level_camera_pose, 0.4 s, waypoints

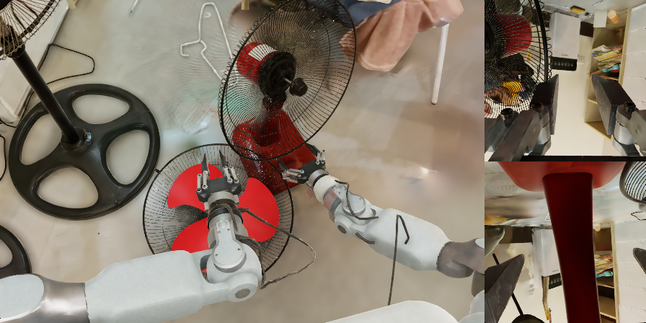R 142 1272 612, -48 35 80, -86 0 -51, 96. L -64 956 449, -17 34 93, -97 11 -21, 30. Camera 1433, 0 91 41, 100 0 0
R535818403452535580414500449096 L484739362483534593403511479030

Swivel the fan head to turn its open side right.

done
